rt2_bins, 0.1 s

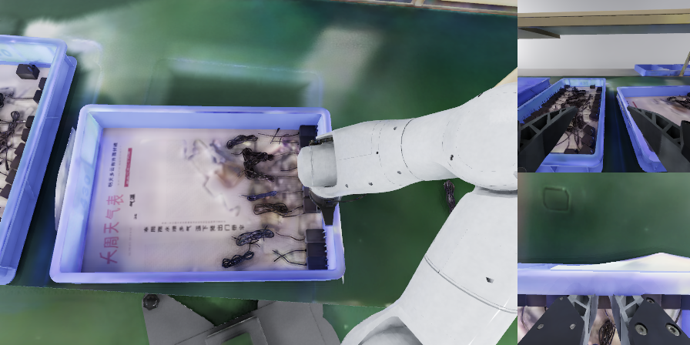R 294 -322 52, -6 -17 -98, -94 34 0, 15. L 360 410 262, 90 -35 -25, -36 -93 -2, 79. Camera 145 -59 868, 31 -17 -93, -35 -93 5

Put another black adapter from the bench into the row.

0 128 128 128 128 128 128 230 128 128 128 128 128 128 0
